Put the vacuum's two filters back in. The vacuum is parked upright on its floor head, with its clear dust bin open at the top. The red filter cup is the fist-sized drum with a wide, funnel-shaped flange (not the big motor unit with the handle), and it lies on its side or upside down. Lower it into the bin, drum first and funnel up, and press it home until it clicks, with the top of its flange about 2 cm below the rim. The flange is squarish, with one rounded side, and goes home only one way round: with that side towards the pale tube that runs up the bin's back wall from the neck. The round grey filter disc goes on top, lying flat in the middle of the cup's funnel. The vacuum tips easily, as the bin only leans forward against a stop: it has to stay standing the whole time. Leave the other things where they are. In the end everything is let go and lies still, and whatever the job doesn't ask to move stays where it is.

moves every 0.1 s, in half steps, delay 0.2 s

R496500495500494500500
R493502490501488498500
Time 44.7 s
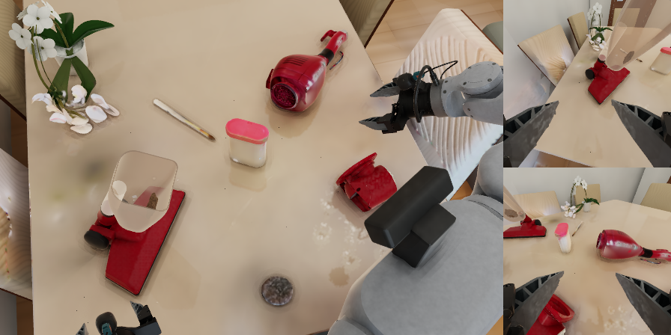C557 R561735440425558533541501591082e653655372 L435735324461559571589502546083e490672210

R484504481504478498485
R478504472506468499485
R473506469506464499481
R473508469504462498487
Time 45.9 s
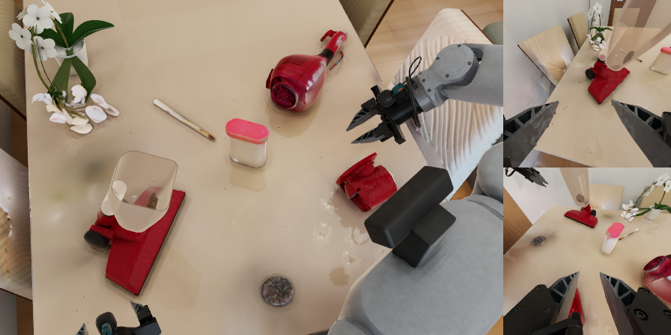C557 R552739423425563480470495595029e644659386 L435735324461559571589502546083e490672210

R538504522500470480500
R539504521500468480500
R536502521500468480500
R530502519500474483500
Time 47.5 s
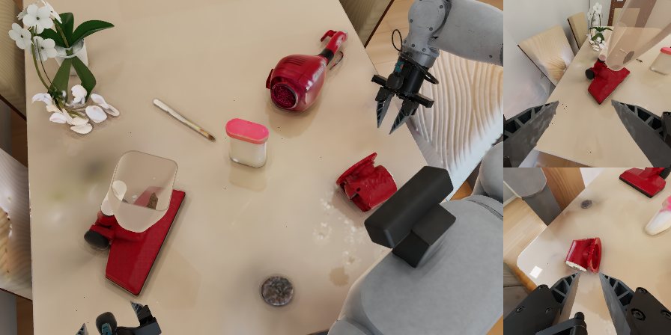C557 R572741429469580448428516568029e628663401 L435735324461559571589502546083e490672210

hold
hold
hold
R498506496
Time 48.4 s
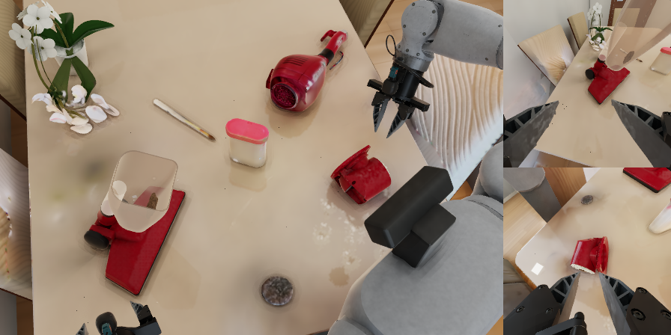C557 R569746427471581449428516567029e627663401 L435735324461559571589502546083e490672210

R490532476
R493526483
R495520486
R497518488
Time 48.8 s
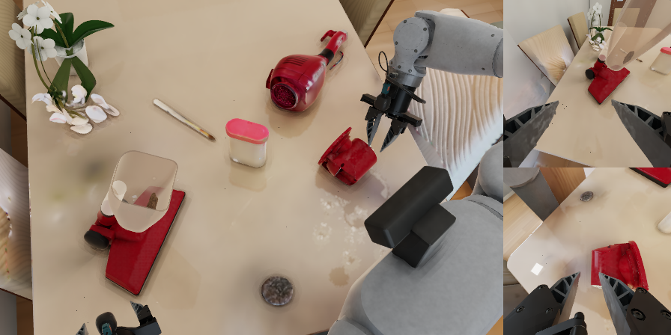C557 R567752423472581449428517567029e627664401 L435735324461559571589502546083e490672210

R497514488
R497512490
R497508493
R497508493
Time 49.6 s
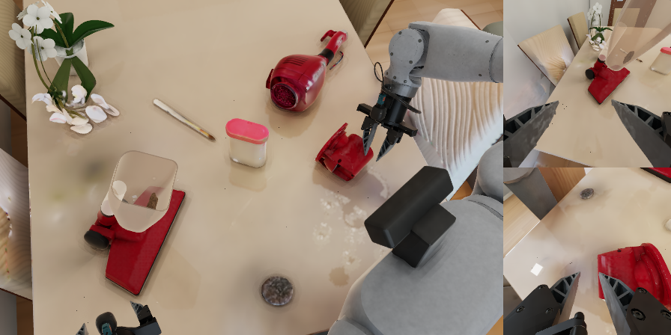C557 R566756420472581449428517567029e626665402 L435735324461559571589502546083e490672210

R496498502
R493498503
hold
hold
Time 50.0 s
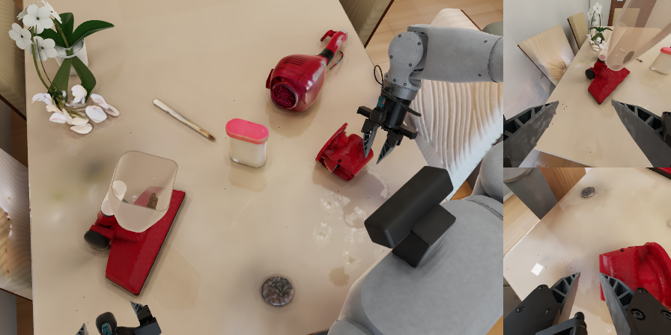C557 R566757419472581449428518567029e625664402 L435735324461559571589502546083e490672210

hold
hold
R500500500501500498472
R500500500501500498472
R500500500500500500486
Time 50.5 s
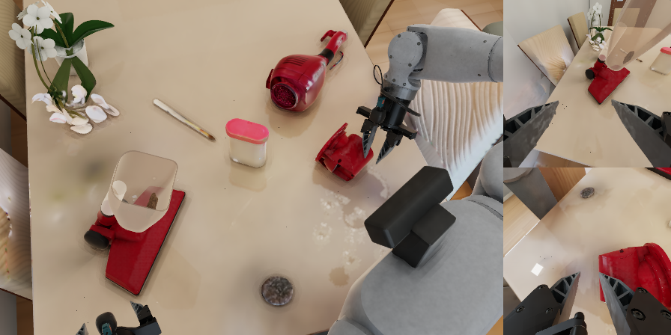C557 R566757420472582449428518567014e625664402 L435735324461559571589502546083e490672210

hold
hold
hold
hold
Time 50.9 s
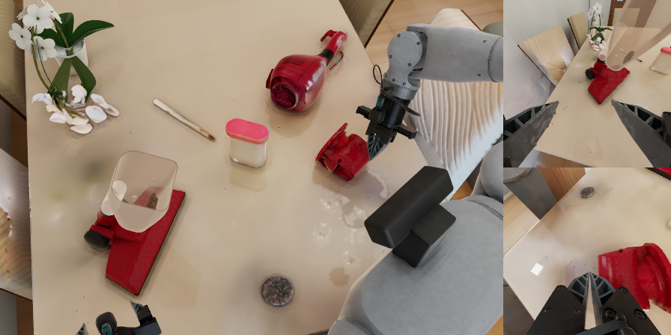C557 R566757420472582449428517567000e625664402 L435735324461559571589502546083e490672210

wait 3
R504490505500500500514
R506480512501500498508
R502466521507496497512
R500460524510492497507
R490460520516486494512
R486466517521482491508
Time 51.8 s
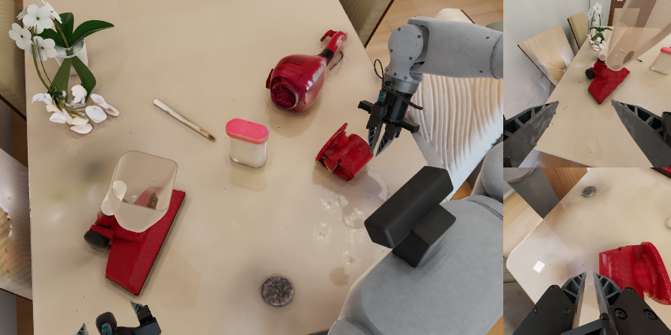C557 R567751422476584451426518565015e626663402 L435735324461559571589502546083e490672210

R472466525522480494508
R465468534522480494500
R461472548519480491500
R459474554516482492500
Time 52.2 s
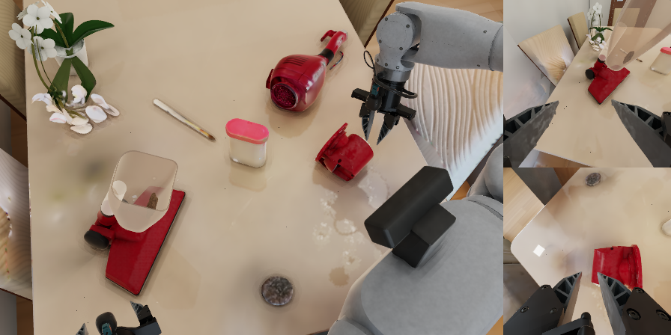C557 R564746428489592462419514558026e623661404 L435735324461559571589502546083e490672210

R465478549512486494500
R471482541510490497500e452476519
R476486537508492496500e457472516
R479484536508492496500
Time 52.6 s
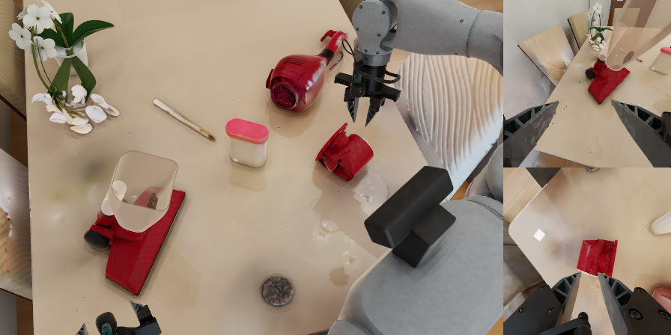C557 R558742436497595469415514550026e615659408 L435735324461559571589502546083e490672210

R480486528506492499500
R488492521504494498500
R491494516
R492494511503498500500e480480503
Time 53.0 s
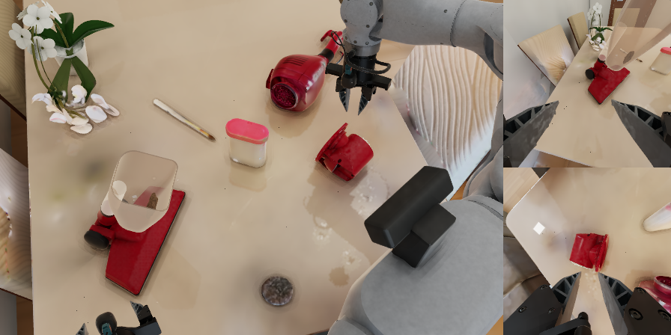C557 R555740442500596473413514547026e608655410 L435735324461559571589502546083e490672210

R493494510503498500500e480476503
R494490515504496498500
R491492513
R493494510503498500500
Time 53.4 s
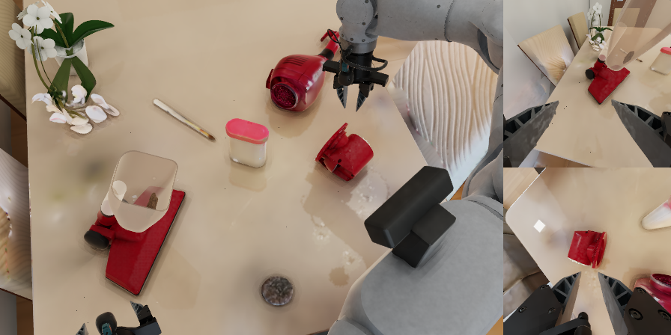C557 R554740444502597474412514545026e605653411 L435735324461559571589502546083e490672210

R496496509
R495496506e486486502
R498498503e489486502
R499496504
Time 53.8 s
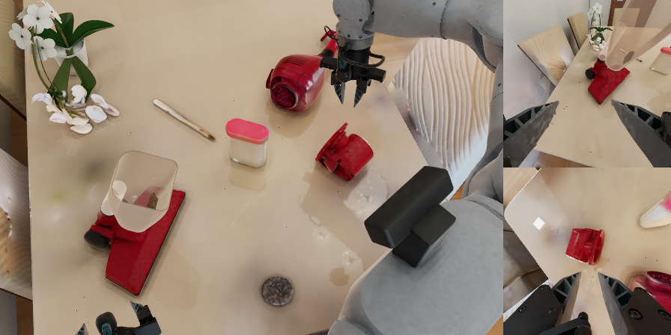C557 R553739446502597475412513545026e603652411 L435735324461559571589502546083e490672210

R498496503
hold
hold
hold
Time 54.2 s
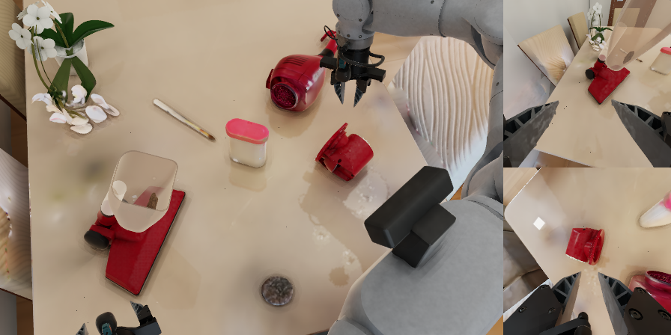C557 R553739446502597476412513545026e602651411 L435735324461559571589502546083e490672210

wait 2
R500508497501498498500
R499516494
R498532489502500497500
R499544487
R502550484
R503548485501498498500e486500502
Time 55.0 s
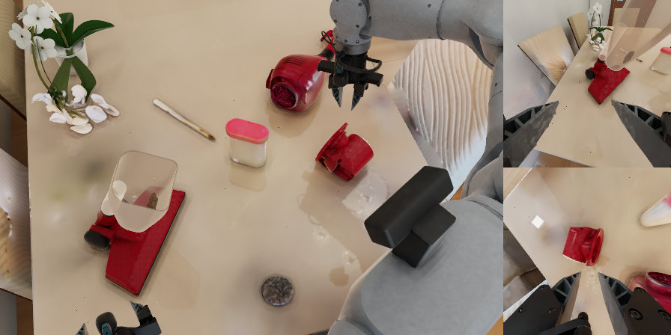C557 R552744445503597477412513545026e601651411 L435735324461559571589502546083e490672210

R505540486e486496502
R504526491
R502522494
R502522494
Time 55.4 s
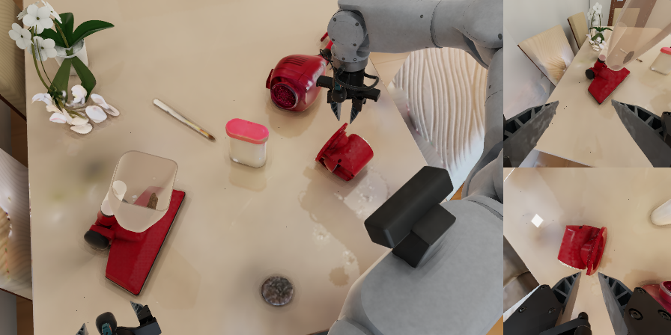C557 R552752443503598478411513544026e600652412 L435735324461559571589502546083e490672210

R504518495
R504514495
R502510497
R502510497
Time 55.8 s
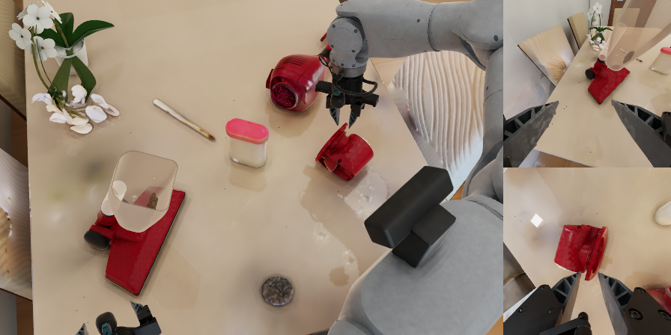C557 R552755442503598478411513544026e599653412 L435735324461559571589502546083e490672210

R502512497
R504514498
R504512498
R504506498
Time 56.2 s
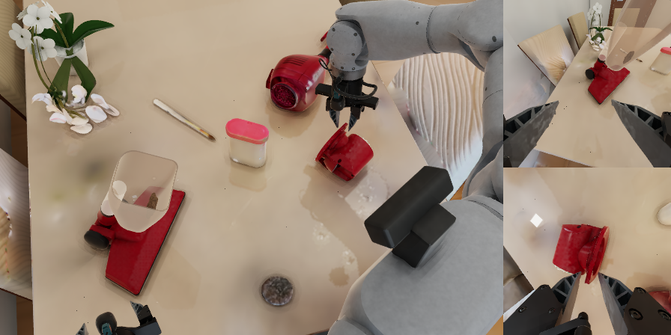C557 R552757442503597478411513544026e599654412 L435735324461559571589502546083e490672210

hold
hold
hold
R501502498501500498474
R501502498501500498474
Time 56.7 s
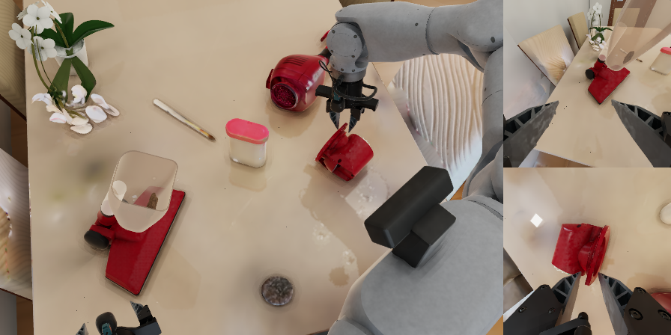C557 R553757442503597478411513544026e599654412 L435735324461559571589502546083e490672210

R500500500500500500488
R499500502500500500494
R499500502500500500494
R500502500500500500494
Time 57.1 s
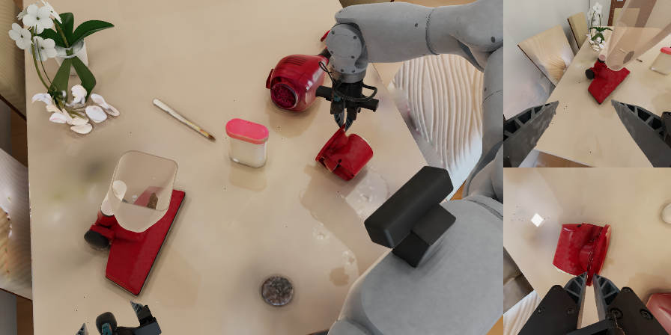C557 R553757442504597478411514544007e599654412 L435735324461559571589502546083e490672210

hold
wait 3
R500484500 L505496506497504498500
R500466500 L508492513494508498500
R492444501503500502495 L512486524490516497500
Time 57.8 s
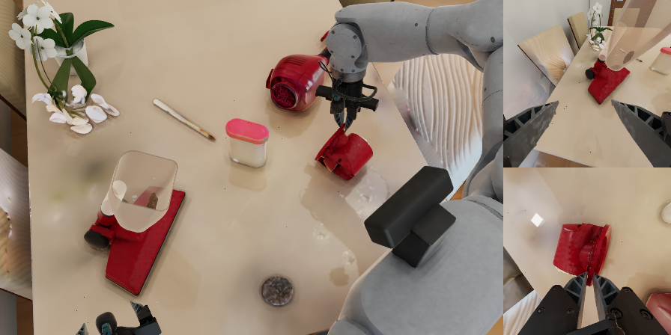C557 R553757441505597478411514544006e599653412 L436735324463560570589502546083e489672211

R486430499507500507496 L518482530488520496500e471512516
R483432500507498507496 L513480529490518497500e471512516
R476434500512496511496 L511480530490518497500
R465434497516494516496 L515482531486520495500
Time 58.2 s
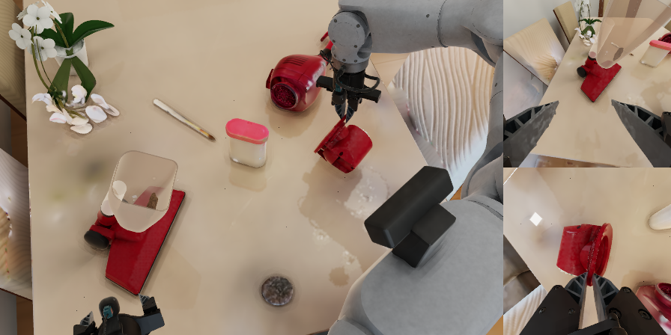C557 R551745441502598481411511544005e604649410 L439732329473567569594503534083e483671213

R460430494516494519496 L514480532485520497500
R460432494517494517496 L515480533487522498500
R459432492519494518496e534478483 L517478532487522498500
R459432492520494520496 L515480531485520497500
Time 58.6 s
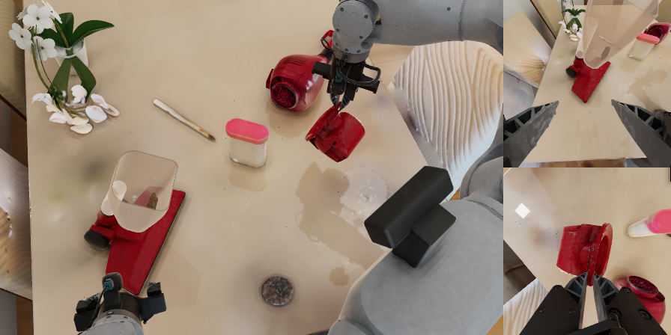C557 R544733440493599492409496540005e612645407 L443729335486574566598501520083e474668219

R460432494520494520496 L511476533487520498500
R459432492518494520496 L509472531487520498500
R457434494519494518496 L509470531487520498500
R455430490524492522496 L504446540486522502485
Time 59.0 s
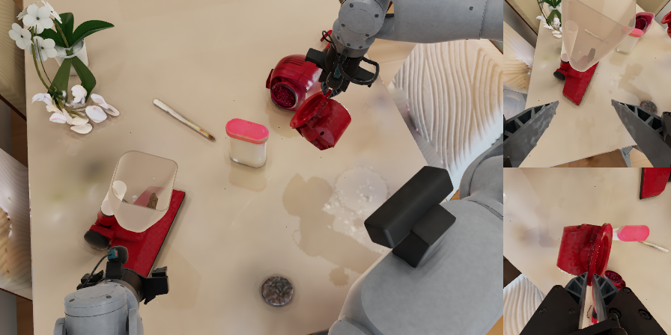C557 R536720438480598505409479535005e618643404 L447725341497581559600499505083e463661228

R454428484528490525496 L500424544484522506485
R471446482525490523496 L493418544489518509477
R487468481522492518496 L490426537490516510484
R493478483520494517496 L489432532491514509492
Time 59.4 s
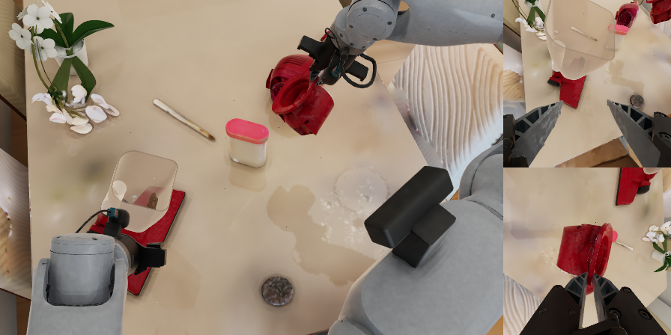C557 R528708436464591521411460523005e624645401 L448713349504586551600501491061e455652239

R497486488512496511496 L492454521495508506500
R499490487513496509496 L492456521495508506485e498446533
R498490486518494513496 L495446528493512507485e502426548
R498490479518494516496 L490432537493514510492
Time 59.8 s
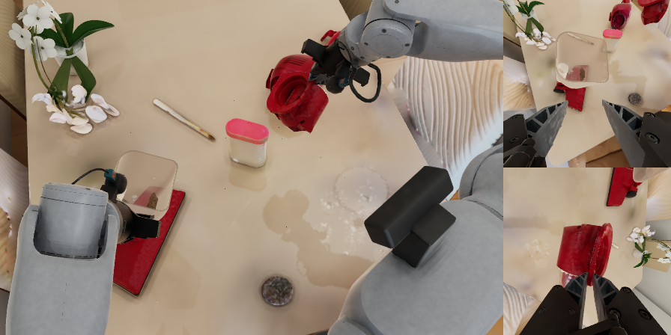C557 R527705434456584531414450514005e631650398 L447703353505589545598503482046e453642248

R488490479520496517496 L497444549493516510492
R475490477519494518496 L503458561493516510493
R475494480517494514496 L507468555494514508500e519430573
R461498482512498514496 L512484558495514506500e523436574
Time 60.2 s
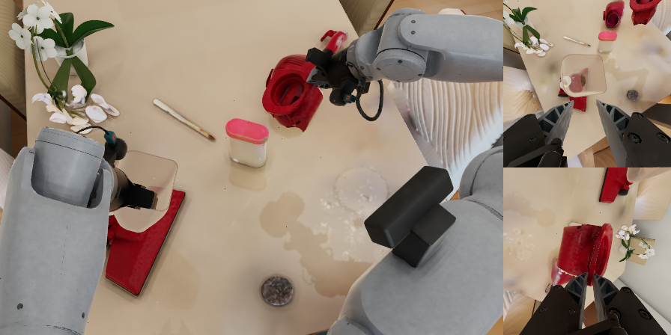C557 R524703430445573540421439502005e635655396 L447692362505592540596507472032e454629260

R442500481511498515496 L513494564496514509500
R434502479514496515496 L519498570495516506500
R462504485508496506496 L516500543498510503500
R459506485508496506496 L513500544499508504500e523474554
